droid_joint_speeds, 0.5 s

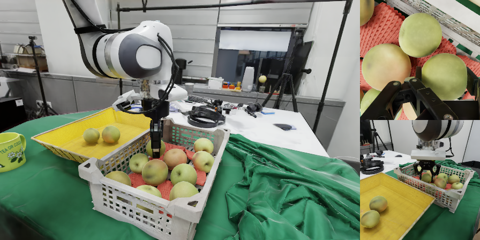R joints 10 23 -13 -135 9 156 48, 502 -46 82, -2 -2 -100, 86 51 -2, 59. Camera 93 -297 357, 86 38 -34, 42 -91 5

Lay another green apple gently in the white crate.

[-0.02, 0.05, 0.02, 0.00, 0.01, 0.04, -0.01, 0.78]
